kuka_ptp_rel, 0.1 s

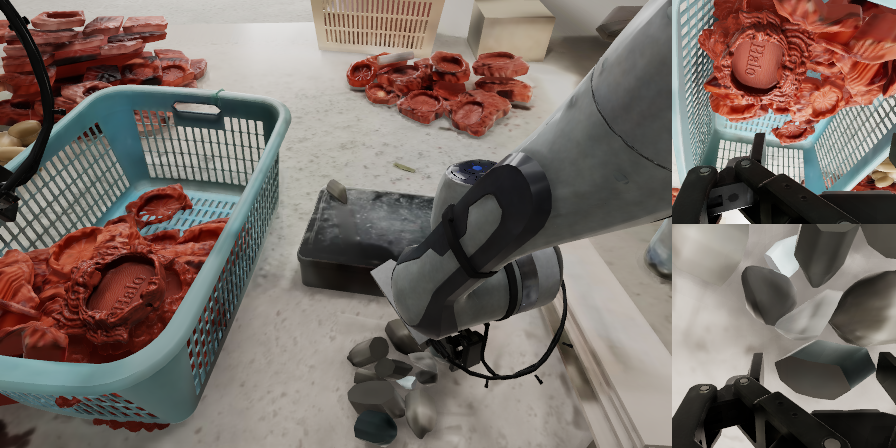R joints 40 14 -19 -147 9 159 83, 417 -155 27, -2 -2 -100, 94 35 -2, 82. L joints 3 -63 8 -160 5 125 4, 344 366 390, 47 1 -88, -2 100 0, 88. Camera -4 36 672, 75 -4 -66, -5 -100 0

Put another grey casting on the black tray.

R: PTP_REL {A1 -0.38, A2 0.35, A3 0.45, A4 -0.02, A5 0.56, A6 0.47, A7 -0.46}
R: GRIP(82.6)
